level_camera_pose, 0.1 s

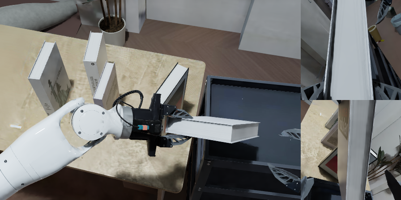R 308 712 322, -73 34 60, 27 -66 70, 78. L 94 698 381, 93 34 12, -10 56 -82, 40. Camera 1080, 0 83 55, 100 0 0
R577678330427534560527434570078 L523675345593534512490556418040

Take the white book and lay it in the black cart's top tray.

R577678330427534560526434570078 L525675347595532500478563425000
